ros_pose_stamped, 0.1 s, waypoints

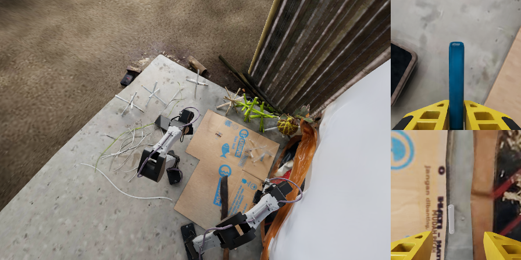R 413 -120 54, 6 -6 -100, 75 -65 9, 43. L 141 395 69, 18 33 -93, 94 -33 6, 11. Camera 59 -73 1137, 12 38 -92, 96 -29 0
right_pose: {position: {x: 0.4133, y: -0.1195, z: 0.0539}, orientation: {x: 0.909, y: 0.414, z: 0.016, w: 0.042}}
right_gripper: {position: 0.0435}
left_pose: {position: {x: 0.1412, y: 0.3950, z: 0.0689}, orientation: {x: -0.798, y: -0.571, z: -0.173, w: 0.086}}
left_gripper: {position: 0.0106}

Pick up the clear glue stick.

right_pose: {position: {x: 0.4136, y: -0.1192, z: 0.0546}, orientation: {x: 0.909, y: 0.414, z: 0.015, w: 0.045}}
right_gripper: {position: 0.0439}
left_pose: {position: {x: 0.1199, y: 0.3963, z: 0.0532}, orientation: {x: -0.787, y: -0.590, z: -0.142, w: 0.111}}
left_gripper: {position: 0.0000}
